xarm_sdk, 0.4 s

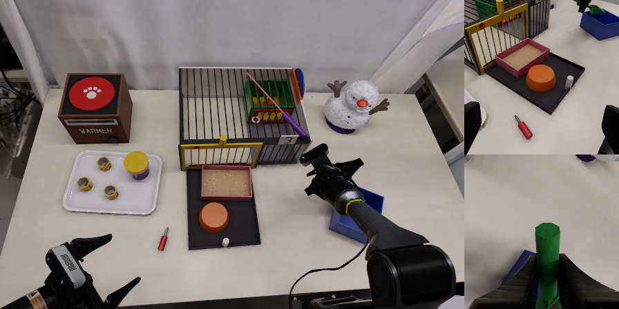R 349 -383 135, 43 -50 -75, 27 -72 64, 16. L 109 158 231, 56 -70 -44, -78 -63 1, 99. Camera 3 3 867, 48 -11 -87, -3 -99 10
right.set_servo_cartesian([348.8, -383.1, 135.0, 139.5, -10.2, 28.9])
right.set_gripper_position(133)
left.set_servo_cartesian([108.9, 158.1, 230.5, 179.1, -63.9, -50.2])
left.set_gripper_position(842)

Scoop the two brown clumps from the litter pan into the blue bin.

right.set_servo_cartesian([335.2, -408.2, 161.9, 142.0, -26.2, 27.9])
right.set_gripper_position(0)
left.set_servo_cartesian([108.9, 158.2, 230.4, 179.0, -63.8, -50.0])
left.set_gripper_position(850)
